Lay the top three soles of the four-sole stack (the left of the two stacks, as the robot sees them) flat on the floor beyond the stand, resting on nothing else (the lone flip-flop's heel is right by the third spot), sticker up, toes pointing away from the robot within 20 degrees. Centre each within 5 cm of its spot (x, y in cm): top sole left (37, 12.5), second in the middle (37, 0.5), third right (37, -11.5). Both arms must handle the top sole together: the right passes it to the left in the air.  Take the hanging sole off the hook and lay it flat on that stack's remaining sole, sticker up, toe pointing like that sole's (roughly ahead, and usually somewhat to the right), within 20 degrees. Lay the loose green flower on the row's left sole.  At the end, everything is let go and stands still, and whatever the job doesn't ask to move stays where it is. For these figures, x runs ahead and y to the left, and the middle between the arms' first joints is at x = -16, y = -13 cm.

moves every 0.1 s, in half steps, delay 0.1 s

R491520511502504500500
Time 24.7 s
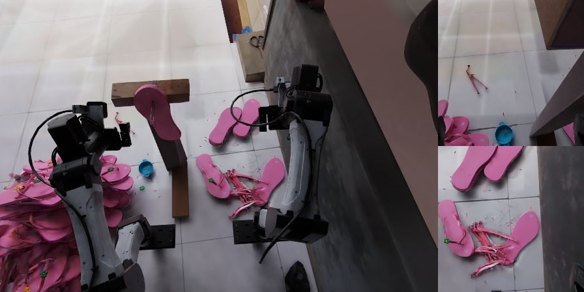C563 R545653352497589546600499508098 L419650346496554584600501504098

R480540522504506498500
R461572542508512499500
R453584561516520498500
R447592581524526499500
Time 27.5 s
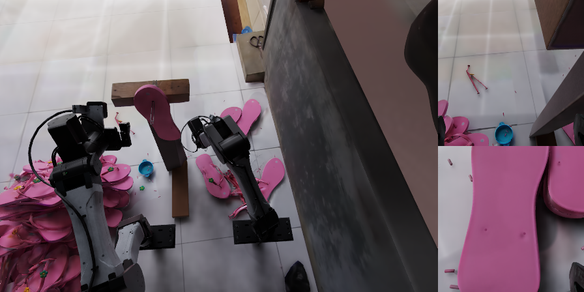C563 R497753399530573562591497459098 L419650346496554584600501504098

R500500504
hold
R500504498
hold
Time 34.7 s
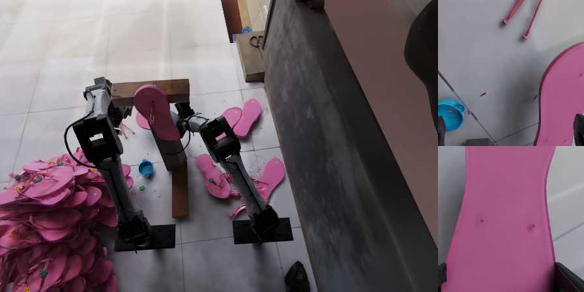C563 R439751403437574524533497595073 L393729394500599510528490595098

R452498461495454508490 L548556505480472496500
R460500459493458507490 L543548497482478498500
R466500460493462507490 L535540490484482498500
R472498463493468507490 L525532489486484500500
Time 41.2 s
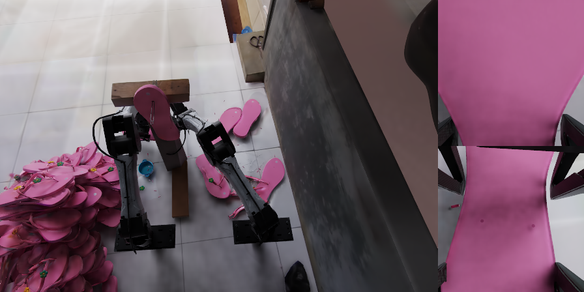C563 R430752396430572502504501600073 L414754397503600499511501599075

L498498498500500500469
L498498500500500500469
L500498500500500500469
R498496502500500500526
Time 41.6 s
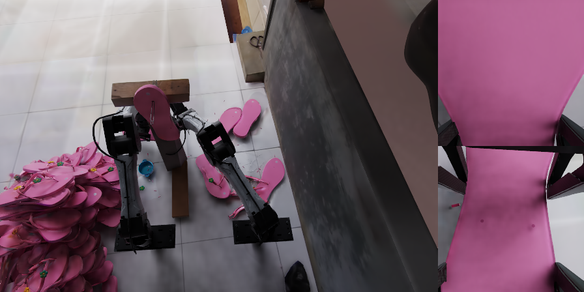C563 R430752396430572502504501600073 L414754397503600499511501599072

R500498502500500500526
R498498502500500500522
L498496500
R498496502 L498496500
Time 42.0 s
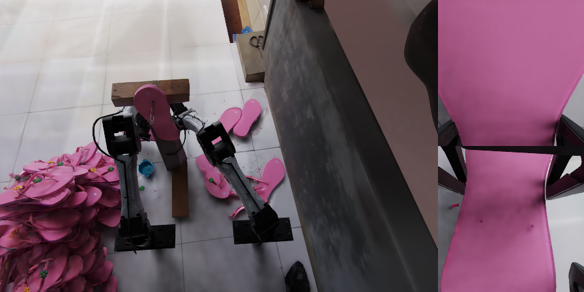C563 R430752396430572502504501600097 L414754397503600499511501599072

hold
R518488500 L500510504502504500490
R536476500498504498500 L502522504502510500490
R544470519492516495500 L501526506502526500490
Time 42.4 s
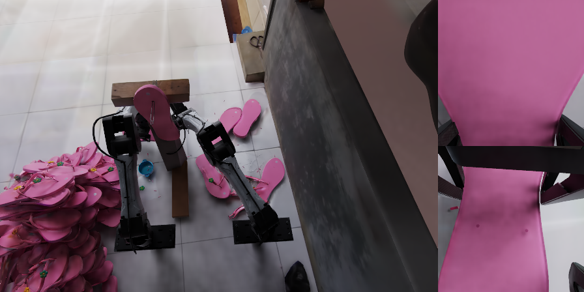C563 R430751396430572502504501600097 L414755396503600499512501599072

R544462543488530495500 L502526504500540500490
R541468565488542495500 L502522504500550500490
R543482565485548492500 L501512510502556502490
R545496553483552490500 L502502516504558502490
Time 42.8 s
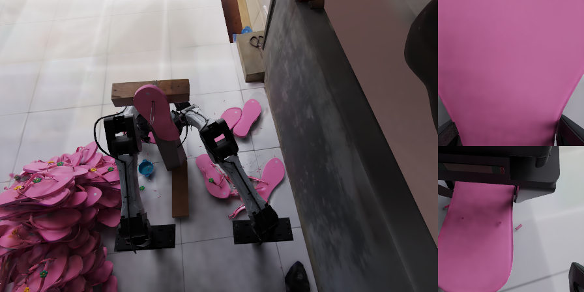C563 R435747401432573507517506598098 L414758396503600497527502596072

R546504543481552488500 L502498518506560503490
R550510536481554488500 L500502514504562502490
R557508534483556488500 L499504510502562502490
R563506531483558488500 L499504512502562502490
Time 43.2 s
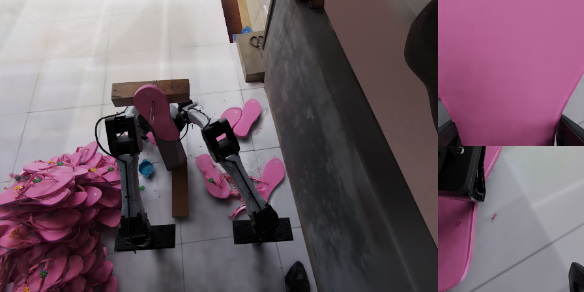C563 R441749407440578516543514589098 L415758397503600498555500584072

R565498533487558489500 L499504512502562502490
R563490535491558491500 L499504510502562502490
R565490531493558491500 L501504510502562502490
R567492527495558491500 L501504510502562504490
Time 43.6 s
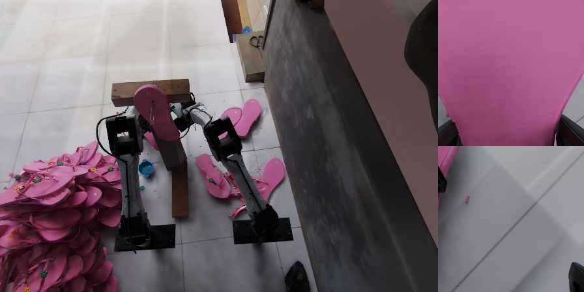C563 R448750408449583523563518576098 L415759398503600498573499568072

R568494525495556491500 L501504512502562504490
R570494524495558489500 L499504512504562504490
R572494522495558489500 L497506512504562504490
R577496516495558489500 L497516512504560504490
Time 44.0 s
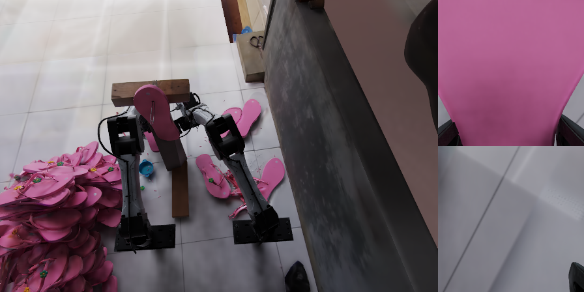C563 R457751410461587529581517556098 L416759399503600498589498545072

R579496515495558489500 L497526512504558504490
R581496511495558489500 L498542514504546502490
R582496509495558489500 L496550516504534502490
R582498503495558487500 L496552520506522503490
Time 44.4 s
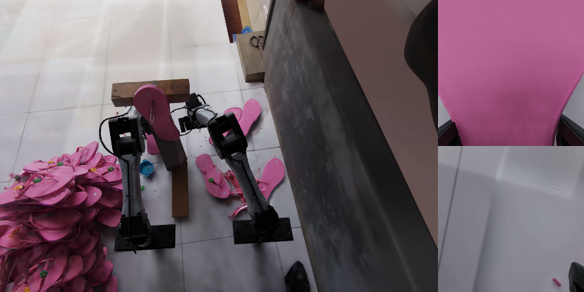C563 R466752410473591533593515532098 L416763398503600496597498523072

R584500501493558487500 L496550520508514503490
R587502495492558485500 L496530522508508503490
R592504490492558485500 L495514524510506503490
R594504486490558483500 L495506524510506503490
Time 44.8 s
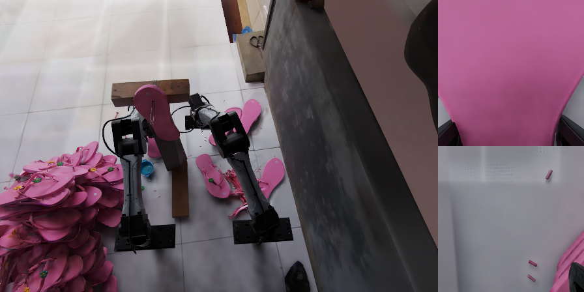C563 R476753410486593535599512507098 L416770398503600495598498517072

R594504482490558483500 L496508518508504503490
R574500488494544485500 L497508514506504503490
R568498487495538487500 L497508510
R564498487495534487500 L499506508
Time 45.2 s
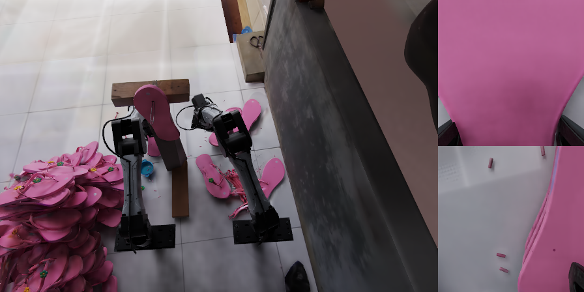C563 R485754408499595532598507483098 L415770400502600498599498516072

R562498485495532487500 L499504506
R558496488495530487500 L500500504
R554496488495526487500
R549496489497522488500
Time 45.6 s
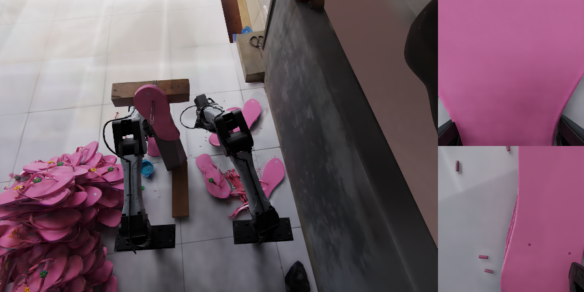C563 R491755407505595529595504469098 L415771400501600499599499515072

R545496491497520488500
R545494491497518490500
R545496491497518490500
R543496493497516490500
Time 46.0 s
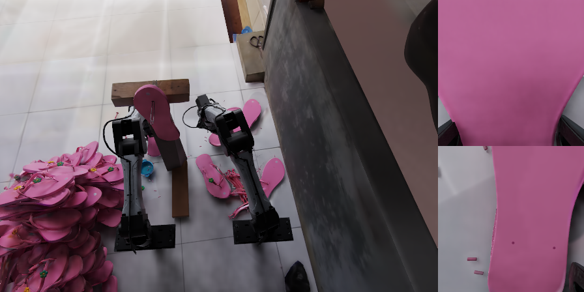C563 R494755406509596527592502462098 L415771401501600499599499515072

R537494494499512490500
R531494493499508490500
R527494495501506490500
R527494495499504490500
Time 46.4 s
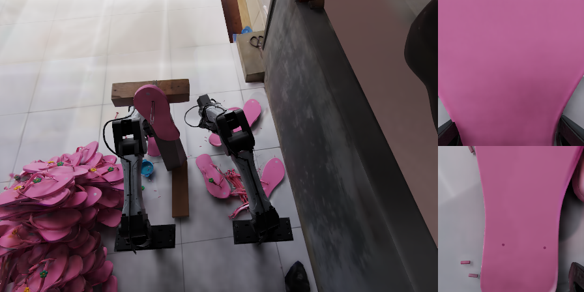C563 R496756405511596526591501458098 L415771401501600499599499515072

R527494495499504490500
R525494495499504490500
R523494496501504492500
R516494498
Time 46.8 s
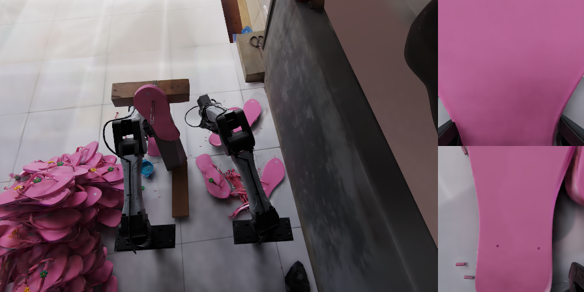C563 R498755405514596526590498457098 L415771401501600499599499515072

R510496499
hold
hold
hold
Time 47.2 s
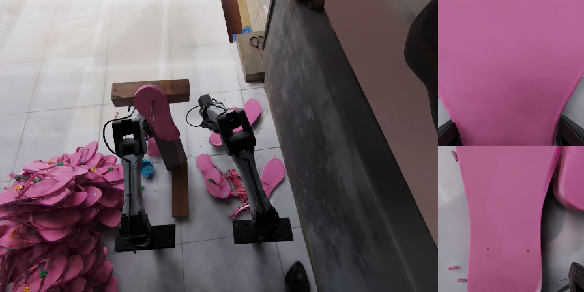C563 R499754405516595526590497456098 L415771401501600499599499515072

hold
L500500500498500500525
L500500500498500500525
L500500500500500500521
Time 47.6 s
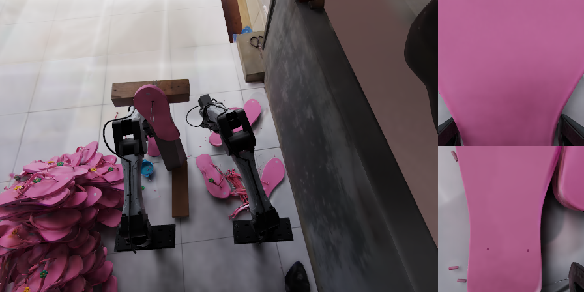C563 R499754405516595526590497456098 L415771401501600499599499515085

hold
L500504496
L500504496
L500484498
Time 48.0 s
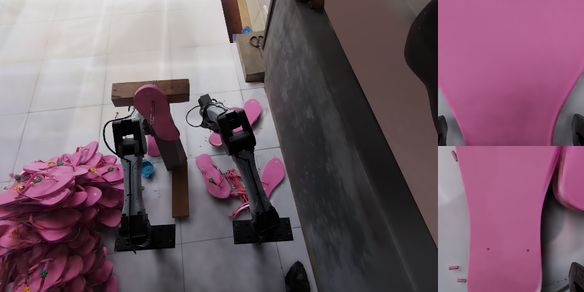C563 R499754405516595526590497456098 L415770401501600499599499515095

L500464498
L499440494502504500500
L497418494504506498500
L490400481510518497492
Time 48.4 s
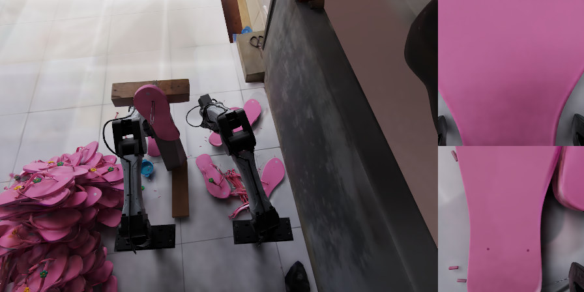C563 R499754405516595526590497456098 L416770396502600494599499514095

L486392476517528494492
L482398458521540490487
L475410453525546489491
L474418443528556487486
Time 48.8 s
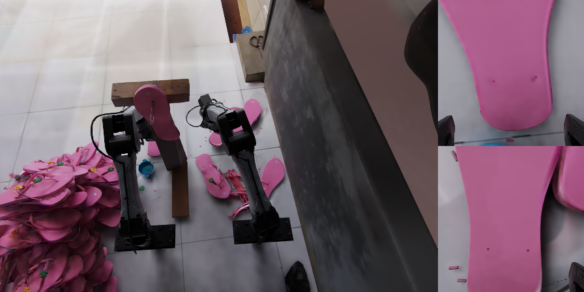C563 R499754405516595526590497456098 L415759386504600494600496501082

L477420437530564485490
L481420438530570485486
L483420438530574487491
L485426438529576489488
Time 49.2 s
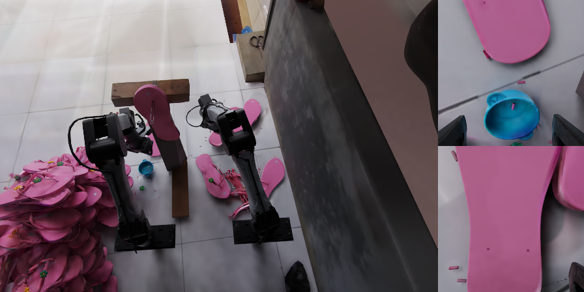C563 R499754405516595526590497456098 L411750369510599497596489474064

L489432432525578491492
L493442433521578494490
L495448435519578496494
L499460437514578502494
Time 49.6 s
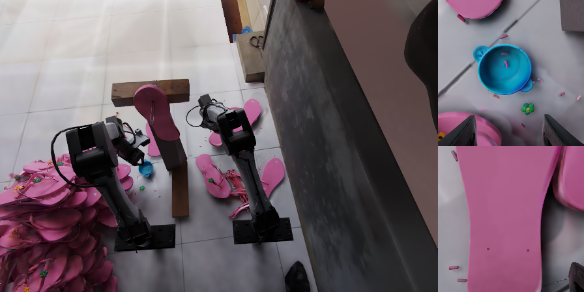C563 R499754405516595526590497456098 L409743355513599499581489442050

L498468439512576505500
L500482448506574515500
L497492453504572523500
L496506463503568528500
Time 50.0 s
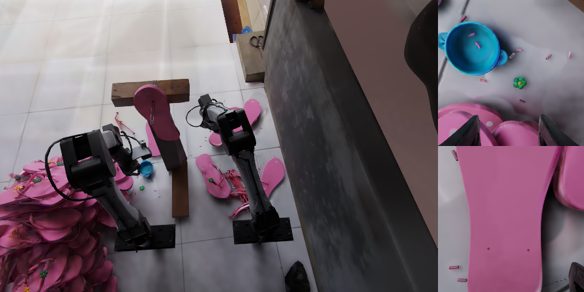C563 R499754405516595526590497456098 L410740344510599496556491417045

L495512469502566534500
L494522481502560536500
L489526491504554539500
L484534502506544541495
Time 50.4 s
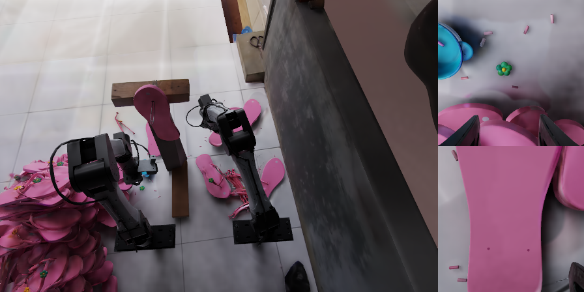C563 R499754405516595526590497456098 L412746335492599491524493403045

L483542508505538543495
L482556514505530545495
L484564516505524545500
L484558520508518541500
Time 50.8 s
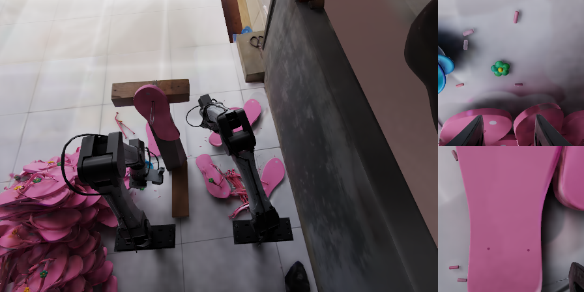C563 R499754405516595526590497456098 L412755333471595492506494400039

L483550524510514539500
L483526526513508528500
L485508523512502517500
L486494519511498509500
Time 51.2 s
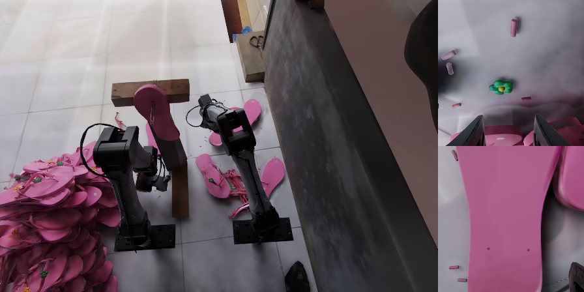C563 R499754405516595526590497456098 L411762335457590497497495400038

L491494513508496505500
L493494507506496503500
L496496504
L496496504
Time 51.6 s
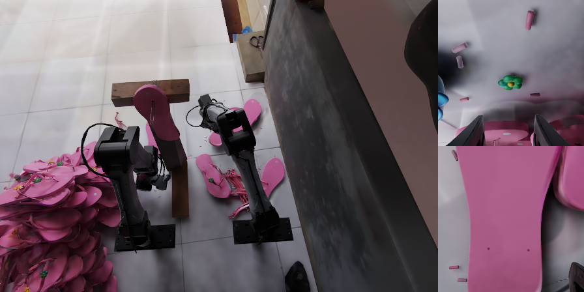C563 R499754405516595526590497456098 L411762336455589499498497400038

L496496502
hold
hold
hold
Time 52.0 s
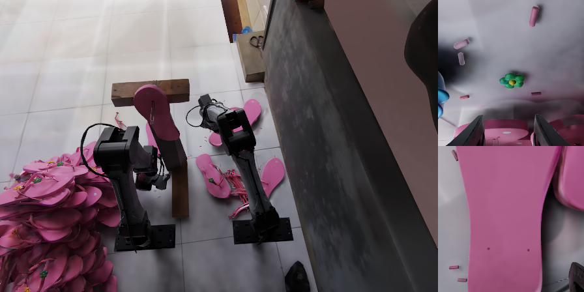C563 R499754405516595526590497456098 L410762336455589499499498400038

hold
L502496502
L502498502
hold
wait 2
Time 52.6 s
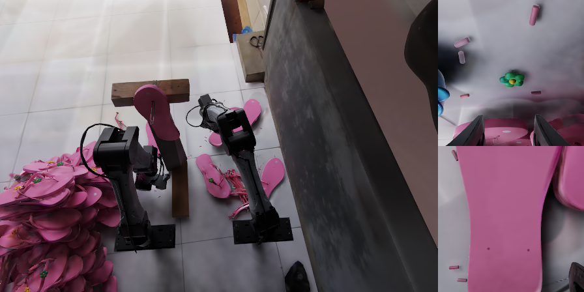C563 R499754405516595526590497456098 L410761336455589499499499400038

L498516500500500502500
L496532498500500504500
L496534496
L495540491497502506500
L496536496
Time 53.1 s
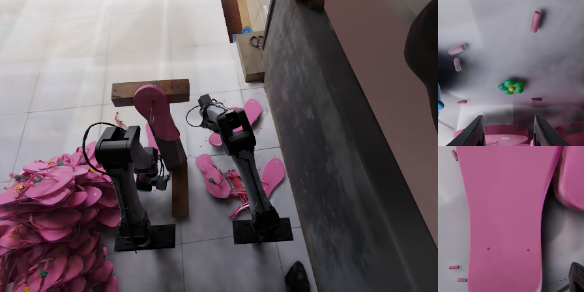C563 R499754405516595526590497456098 L410764336454589499500499400038

L496534498
L496530498
L496526500
L496526500
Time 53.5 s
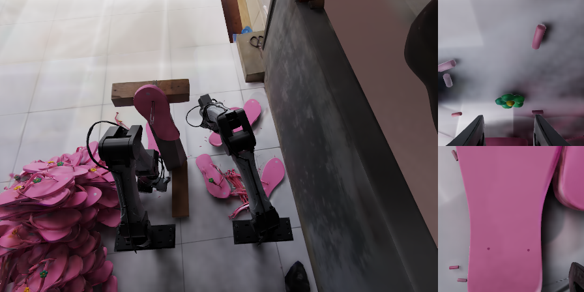C563 R499754405516595526590497456098 L409768335453588500500500400038

L496528498
L496530498
L496524496
L496518496
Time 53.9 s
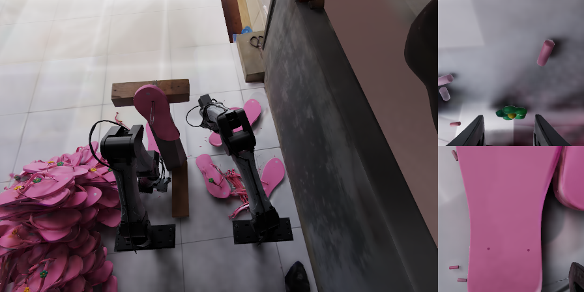C563 R499754405516595526590497456098 L409770336453588500500500400038

L496514496
L496512496
L497512494494502501500
L499510494
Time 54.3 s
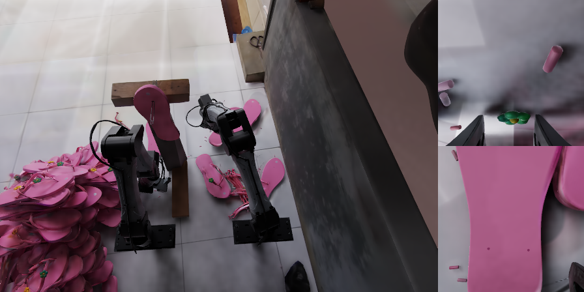C563 R499754405516595526590497456098 L409771336452588501500501400038

L499506494
L501506494
L503506494
L505506494
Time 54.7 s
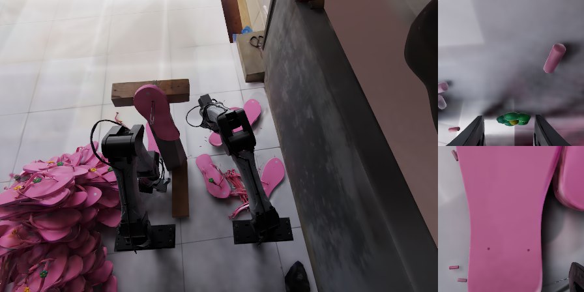C563 R499754405516595526590497456098 L408771336451587500499499400038

L505506494
L505506494
L505506494
L505506494498500498473
